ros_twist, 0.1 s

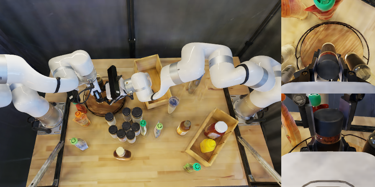R 84 278 84, -13 93 -34, 99 14 0, 44. L 84 277 136, -1 0 -100, 92 39 0, 42. Camera -336 69 984, 43 -2 -90, -5 -100 0

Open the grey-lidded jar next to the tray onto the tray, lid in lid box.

right_twist: {linear: {x: -0.001, y: 0.001, z: 0.004}, angular: {x: 0.00, y: 0.00, z: 0.00}}
right_gripper: {position: 0.000}
left_twist: {linear: {x: 0.000, y: 0.002, z: 0.013}, angular: {x: 0.01, y: 0.00, z: 1.74}}
left_gripper: {position: 0.000}
